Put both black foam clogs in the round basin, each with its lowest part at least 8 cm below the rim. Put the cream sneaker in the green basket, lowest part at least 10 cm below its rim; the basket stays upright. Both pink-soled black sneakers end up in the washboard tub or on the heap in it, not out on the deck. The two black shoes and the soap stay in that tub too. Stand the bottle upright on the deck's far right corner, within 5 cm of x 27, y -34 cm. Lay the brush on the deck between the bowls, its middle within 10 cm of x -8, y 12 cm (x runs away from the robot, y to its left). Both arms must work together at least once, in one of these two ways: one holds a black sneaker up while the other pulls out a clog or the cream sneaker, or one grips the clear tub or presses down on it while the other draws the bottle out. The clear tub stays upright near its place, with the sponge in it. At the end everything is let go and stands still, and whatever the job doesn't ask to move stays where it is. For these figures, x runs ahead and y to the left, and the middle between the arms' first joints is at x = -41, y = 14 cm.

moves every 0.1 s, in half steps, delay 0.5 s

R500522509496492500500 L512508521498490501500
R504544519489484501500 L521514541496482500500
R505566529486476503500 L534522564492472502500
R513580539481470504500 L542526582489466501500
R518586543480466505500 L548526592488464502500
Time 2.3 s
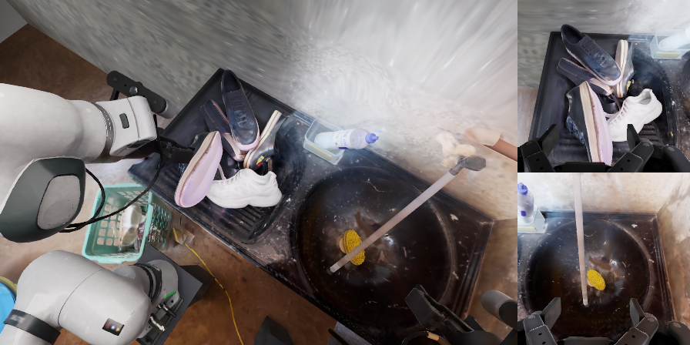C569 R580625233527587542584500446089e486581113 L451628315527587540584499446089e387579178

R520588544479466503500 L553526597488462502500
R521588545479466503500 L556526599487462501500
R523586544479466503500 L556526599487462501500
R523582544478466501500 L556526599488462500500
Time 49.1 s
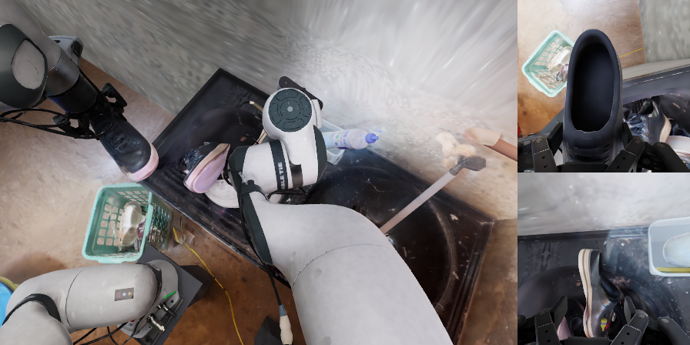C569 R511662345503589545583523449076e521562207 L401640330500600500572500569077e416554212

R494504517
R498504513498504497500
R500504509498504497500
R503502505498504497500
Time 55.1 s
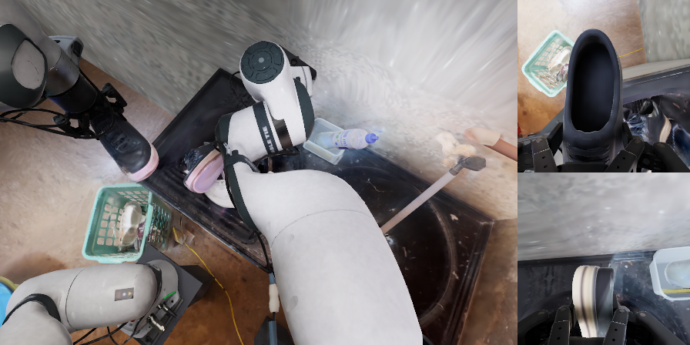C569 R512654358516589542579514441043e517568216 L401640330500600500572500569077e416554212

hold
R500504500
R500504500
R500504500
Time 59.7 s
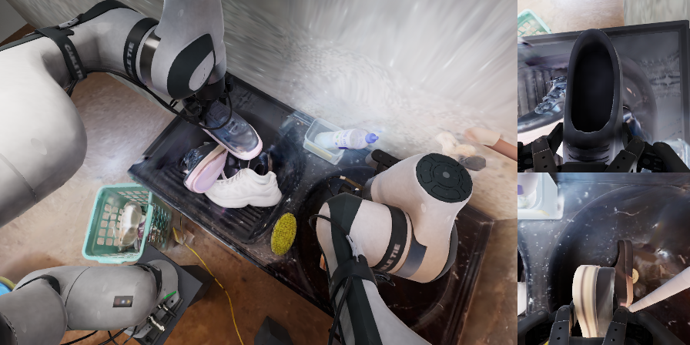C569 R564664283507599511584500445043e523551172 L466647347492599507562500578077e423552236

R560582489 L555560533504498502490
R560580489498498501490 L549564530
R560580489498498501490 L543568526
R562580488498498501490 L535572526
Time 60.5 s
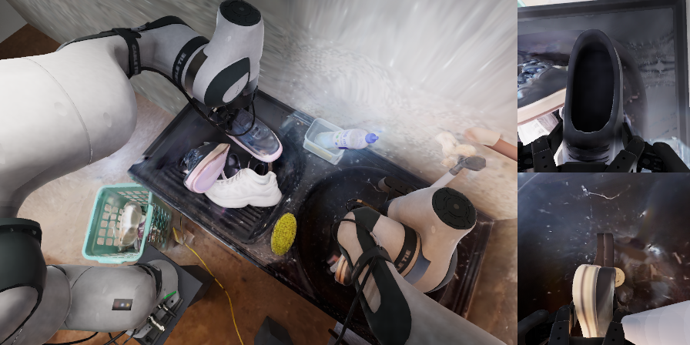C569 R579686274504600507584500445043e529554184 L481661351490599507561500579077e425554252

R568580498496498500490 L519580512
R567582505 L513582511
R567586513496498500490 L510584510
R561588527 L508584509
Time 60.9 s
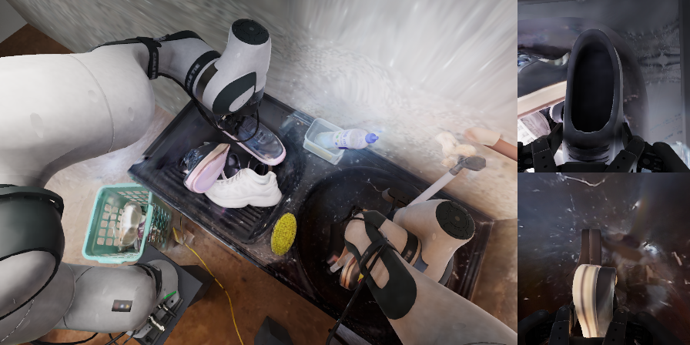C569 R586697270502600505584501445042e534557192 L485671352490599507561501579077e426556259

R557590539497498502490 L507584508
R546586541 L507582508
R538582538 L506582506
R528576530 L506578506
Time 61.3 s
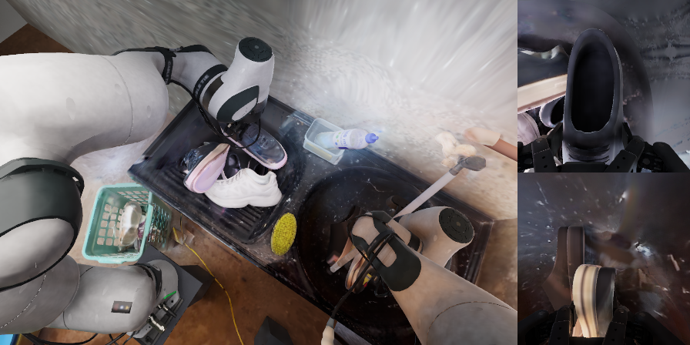C569 R594709267501600502584500445042e539562201 L487682353490599507561501579077e427559266

R520570523 L504576507
R510554517 L504556507
R500540512 L503536505
R493528508499502503535 L505522504504500502514
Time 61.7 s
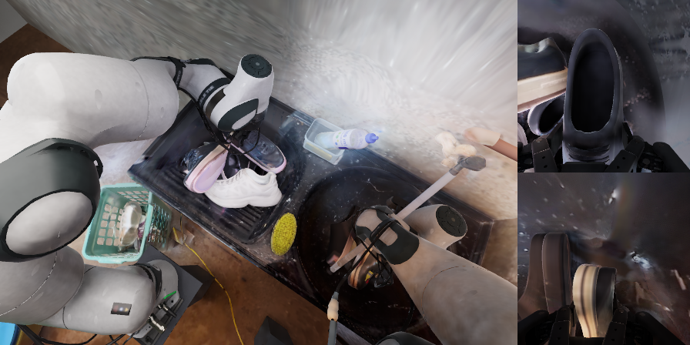C569 R600721270500600500584500445042e546569210 L487693353490599507561501579077e429562272

R490520506499502503535 L504516502504500502512
R489518504499502503535 L502516503504500502512
R493514504500502500527 L502516503502500503507
R501508502500502500517 L500516500
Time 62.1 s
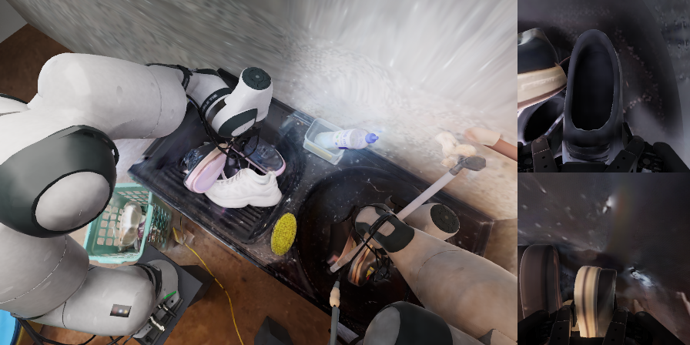C569 R604728272501600500585499447042e549575216 L487701353490599507561500579077e430565276

R506502503502502499508 L502516499
R509498504 L503512501
R507498505 L502508503
R505498504 L502504503
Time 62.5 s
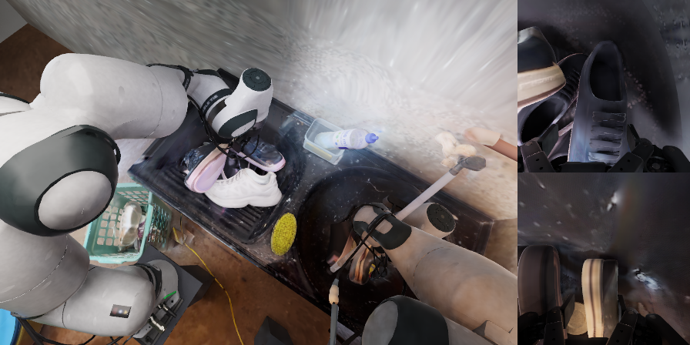C569 R602730273500600500585500447064e550577217 L487702354490599508560500580089e430565277

hold
hold
hold
hold
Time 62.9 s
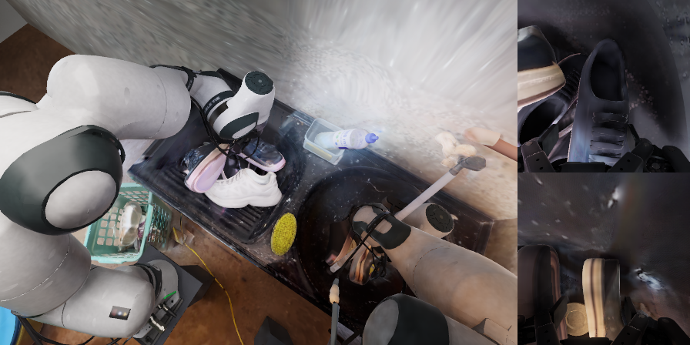C569 R602731273499600500584500446077e551577217 L487703353489599508561500580089e431566277

R497470495501500497500 L499466498
R495440491504500495500 L497436495
R491394484508500493500 L494394490
R485358474511498491500 L490358478
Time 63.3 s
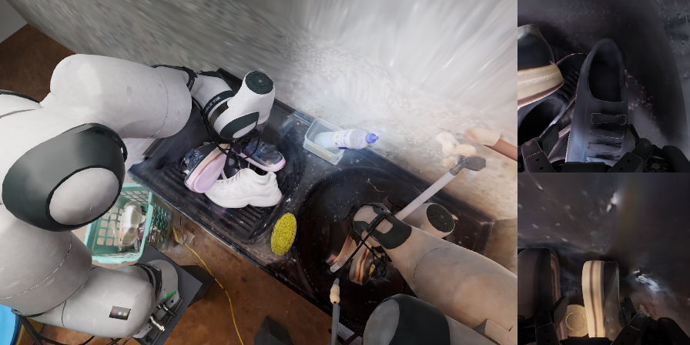C569 R603731273500600500584500446077e551577217 L488704354489599508560500580089e431566278

R472334467513500490500 L490352455488490502460
R458324462514502492500 L489362433479478503460
R456370463509502495513 L489408440479482500460
R448392465506504499513 L493448439478482498466
R444410470504508500511 L496478440477480499476
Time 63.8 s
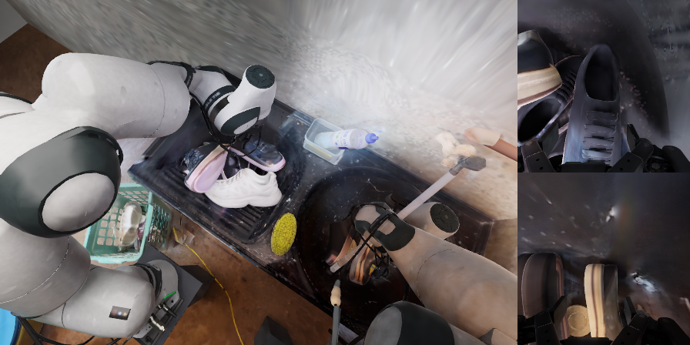C569 R604725275502600503584500445077e549574214 L489697356490599509560499580089e431565275

R443410477506510499500 L498490436472476500486
R452430477504506500500 L501492449478482498500
R446428482505508501500 L506490450478480498500
R441428485505512501500 L510488448476478498500
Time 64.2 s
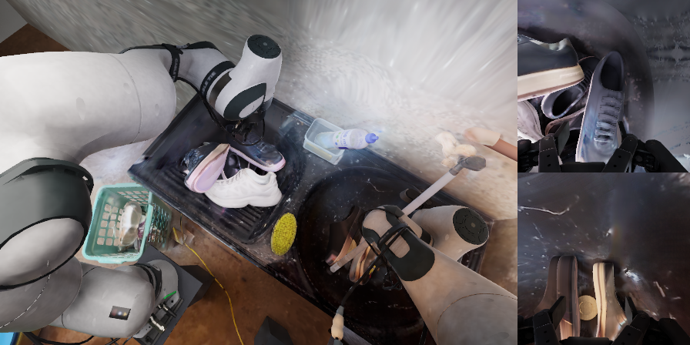C569 R603703275507599512583501444084e541562201 L489679351488599503553504585061e429559265

R433420492508516502500 L512486440474474499500
R443438489505510501500 L512488452478480498500
R438436492508512502500 L513490451477480497500
R434436494508516502500 L514490448476478498500
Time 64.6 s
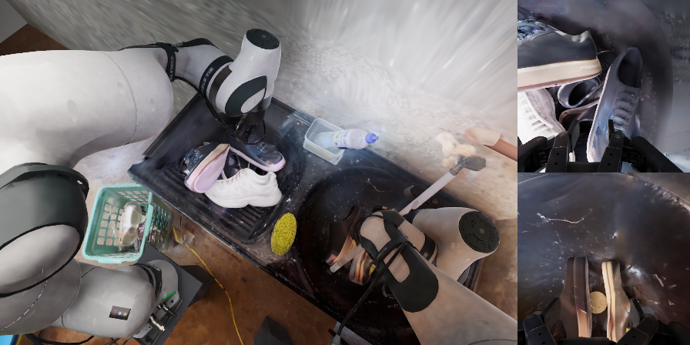C569 R598692275509598517580503440090e535557191 L488678345487599493544512589041e429559264

R427432500510518501500 L516490443473474497500
R438446496505512501500 L513490454477480497500
R436444497508514502500 L513488454477478497500
R436442497508516502500 L511488450476476498500
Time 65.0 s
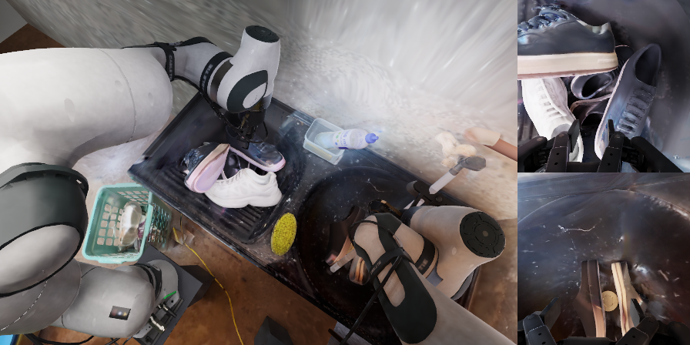C569 R592682278511597522576506435090e531554183 L488676339488598484535519592041e429559264

R430434503510520501500 L512486445473474497500
R442450496505514501500 L509486456477480497500
R443448498507516501500 L511486455477480497500
R446448503508518502500 L512484452477476497500
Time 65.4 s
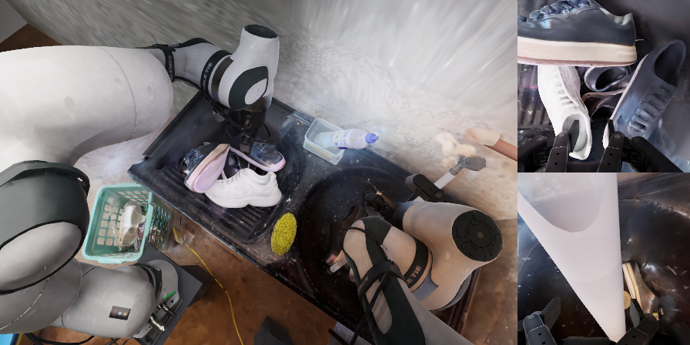C569 R585673282513595527570511429090e527552176 L489676334490596475525527593041e429559265

R441440510510522501500 L512484445473474497500
R455456502507516501500 L509486456477480497500
R459454509507520501500 L509486458479480496500
R464454518509524500500 L508486457479480496500
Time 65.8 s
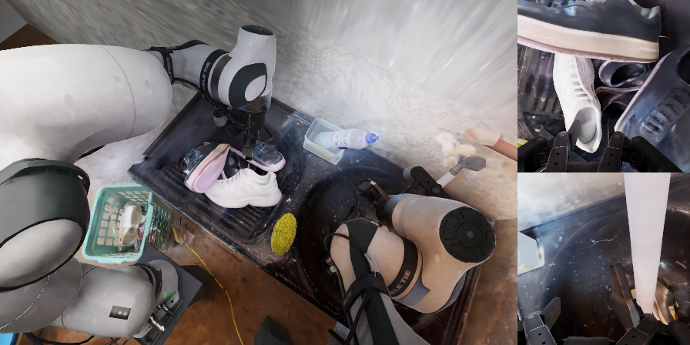C569 R577665286516593533563516424090e523551170 L490675328493594466515535593041e429559265

R472462516507522501500 L508486461482484496500
R476458530509524500500 L505488468486488496500
R480458541510526501500 L504490475489494497500
R485458555513530502500 L502490476491496496500
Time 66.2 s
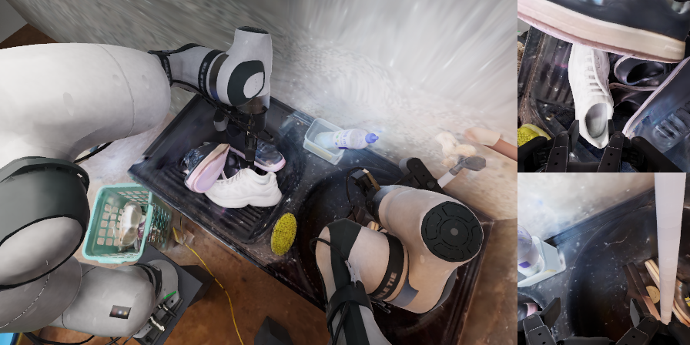C569 R569657291518591538555523420090e519551166 L491674323497591458505542590041e429559265

R485460566514530504500 L502492478491496496500
R490468575514532504500 L502492478491496496500
R494474579514532504500 L500492484494498497500
R501486562508524502500 L500496488
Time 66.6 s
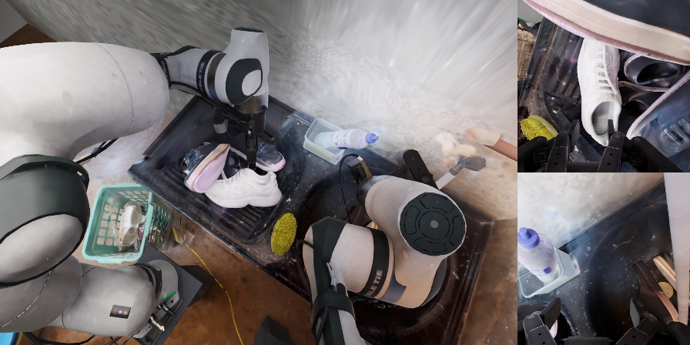C569 R564651296521589541545529415090e517551166 L492674321500588453499547588041e429559266

R502488556508520502500 L500496491
R504488551508518502500 L499498494
R502486547508518502500 L498498497
R500488541505516501500
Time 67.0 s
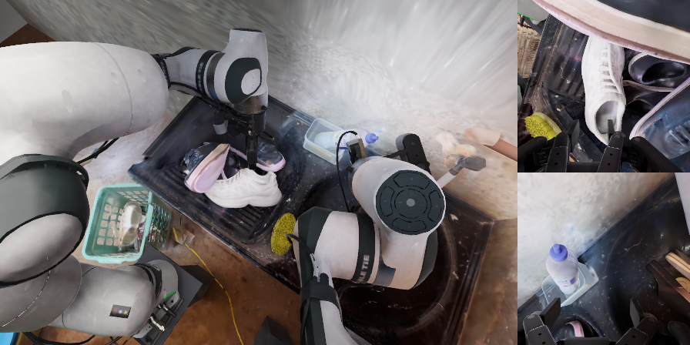C569 R560644306526586545530537412090e516551169 L492673319502587451498549587041e428559266

R501490534503512501500 L497496499
R504494528502510499500 L497496499
R506496522500510500500
R505496518499510498500
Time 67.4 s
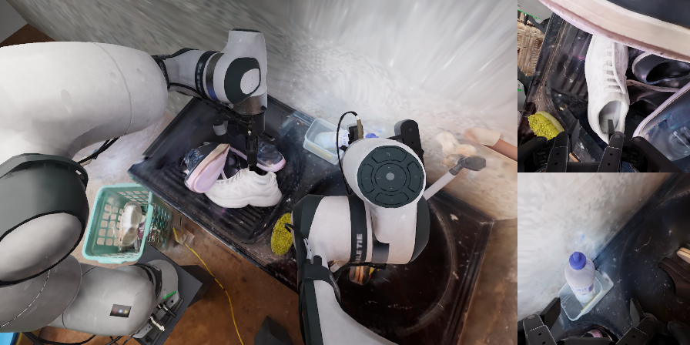C569 R559641314529583547520542412090e517551174 L493673318502586449497551586041e428559266

R506496515499510498500
R505496513499510498500
R506498510496508498500
R506500503496506498500
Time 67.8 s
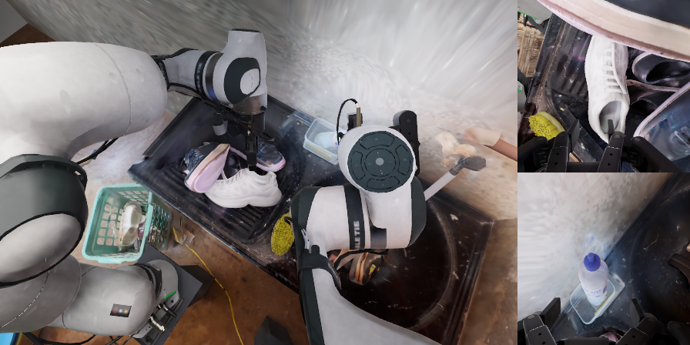C569 R558639320531582549514547413090e519552178 L492673318502586450498550586041e428559266

R509502500495504496500
R509502495494502497500
R508502493494502497500
R508502493494502497500
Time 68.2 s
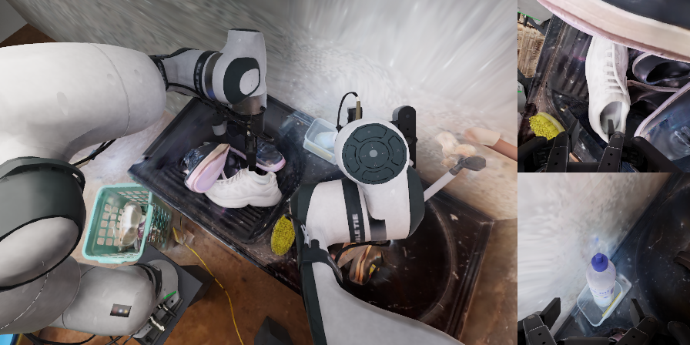C569 R558638323532581549510549413090e520552180 L492672318502587450498550587041e428559265

R507504492494502497500
R506502494
R504502495
R502500499
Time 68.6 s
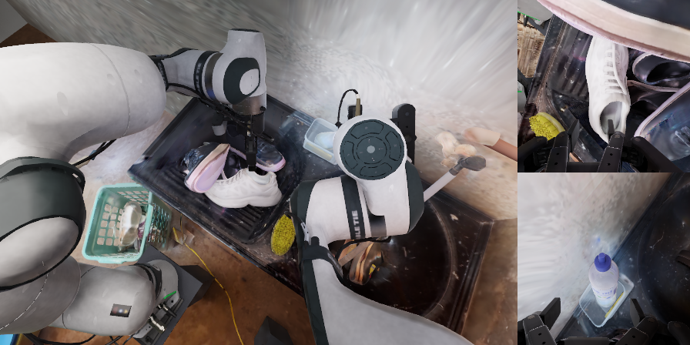C569 R558638324532581550508550414090e520552181 L492672317502586450498550586041e428559265

hold
hold
hold
hold
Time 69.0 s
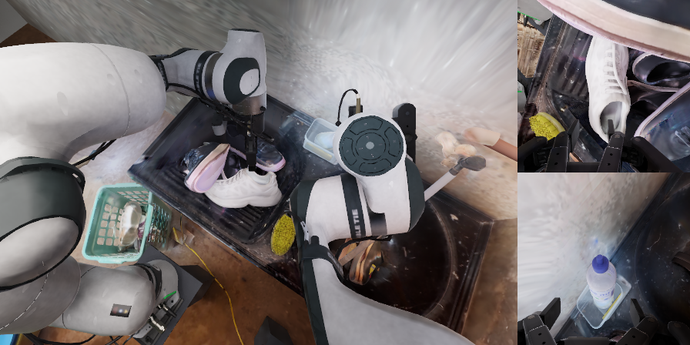C569 R558638323533582547508548412090e520552181 L492672317502586450498550586041e428559265

R510522513499506498500 L503526489
R518544527498514497500 L502548476
R524562539499514498500 L505568465
R528574549498510501500 L507580459503502501500
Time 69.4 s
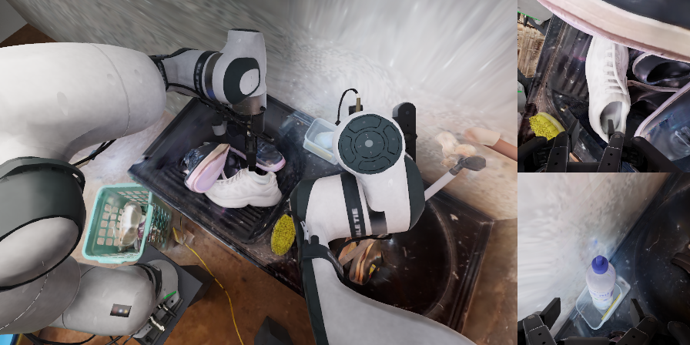C569 R559638323534582547508547412090e520552181 L492672317502586450498550586041e428559265

R529570548 L510578460
R528564546 L509574463
R524556542 L509566467
R523552540 L510562469
R512536530 L510546481
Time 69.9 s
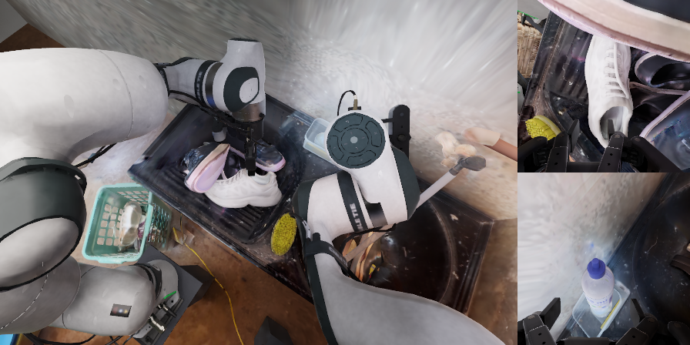C569 R561643325538581544504546411090e523554186 L492678314502586449498551586041e428559265

R504520523 L510530490
R496508516505496501500 L510516497
R493500511505496501500 L512508500
R491498508505496501460 L512508500502500499460
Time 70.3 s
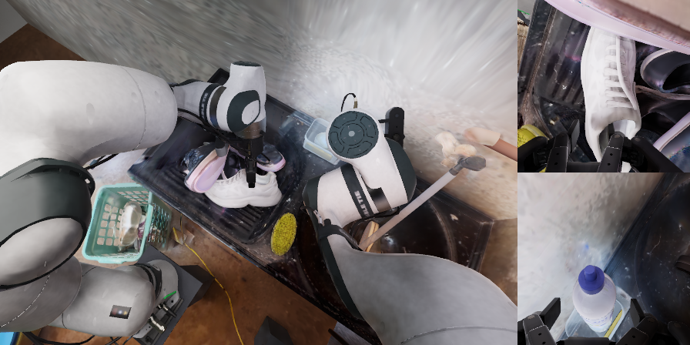C569 R566653330539582542502545411090e530557194 L492688309501586450498550586041e429559266

R492498507504496502460 L509506500502500499460
R493500504503496501460 L506506499500500500461
R494504501500498500460 L503504501500500500471
R493504499500498500460 L498504501499500503478
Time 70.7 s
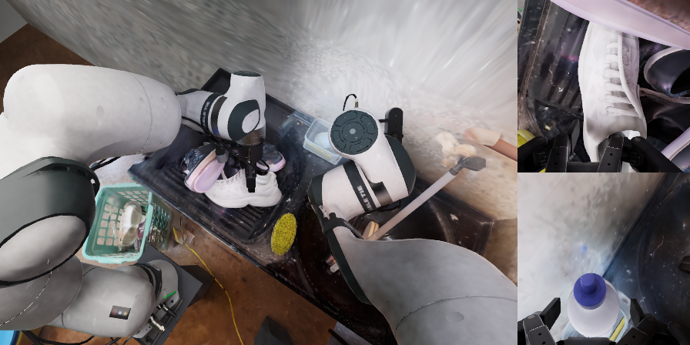C569 R568657333539582541501544410090e533559198 L492691307501586450498550586041e430560266

R494504497500498500460 L498504501499500503479
R495504496500498500460 L498504501499500503479
R495504496500498500460 L498504501
R497504495 L498504501
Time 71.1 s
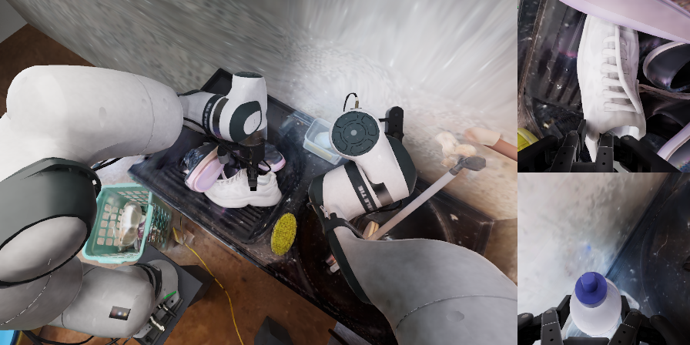C569 R568656334539581543502546411063e533559198 L493692306502587451499549587021e430560266

R497504495 L498504501
R497504495 L498504501
R497504495 L498504501
R500474491494500497490 L498490501500500491490
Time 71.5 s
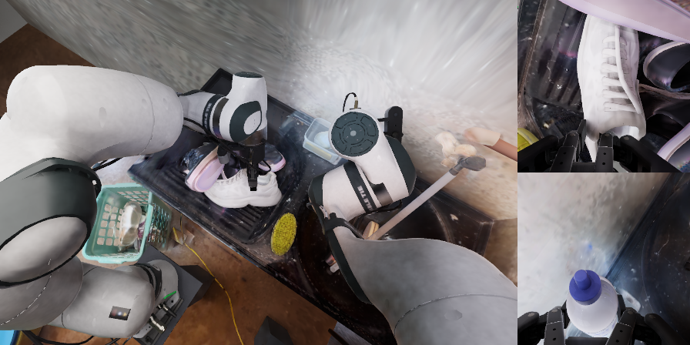C569 R567656334538581544503547412058e532559198 L493692306502587451499549587021e430560266

R503446489490500494490 L501476502501500481490
R507410484486502492490 L501454502502498467490
R513374486484504488490 L501436502503496457490
R515346487485502486490 L506420506507496455482
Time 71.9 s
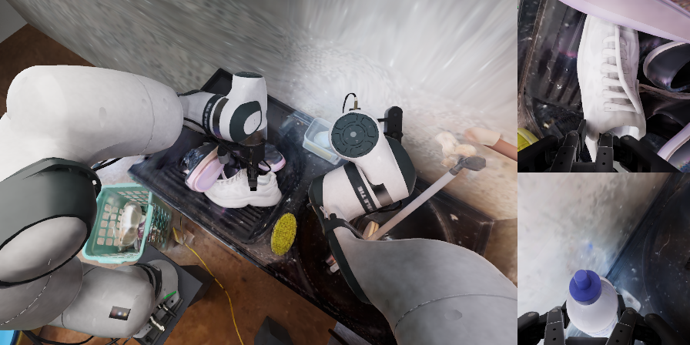C569 R567656334538581544503547412058e532559198 L493692306502587451499549587021e430560266

R515336487484502484490 L509412511509496456487
R514360464484500484490 L528416514512498468489
R515390445481500483490 L545422507509500479490
R514426428482498485490 L557418502510500494490
